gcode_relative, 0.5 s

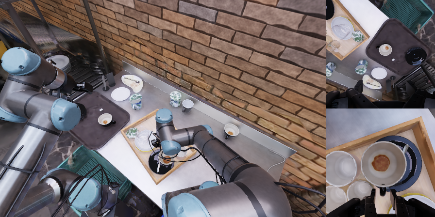R 281 -55 76, 0 1 -100, -30 95 1, 34. L 370 317 432, 49 -2 -87, 1 100 -2, 88. Camera -129 -56 958, 62 1 -79, 2 -100 1

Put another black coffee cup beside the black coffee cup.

T1 G91 G1 X0.4 Y-0.3 Z7.0 A0.2 B-0.3 C0.2 S0.0
T2 G91 G1 X0.0 Y0.0 Z0.0 A0.0 B0.0 C0.0 S87.6
